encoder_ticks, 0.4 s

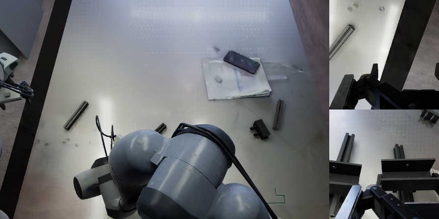R joints 54 26 6 -131 -60 108 -43, 369 -40 59, 54 -68 -50, -63 -72 31, 77. L joints 3 6 20 -127 -3 133 6, 496 500 173, 0 0 -100, -34 94 0, 88. Camera -59 -81 1105, 52 3 -85, 6 -100 0
2662,2344,2112,562,1362,3281,1561,77,2084,2118,2273,604,2011,3562,2113,88

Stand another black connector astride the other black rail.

2660,2341,2113,544,1356,3293,1568,37,2084,2118,2273,604,2011,3562,2113,88
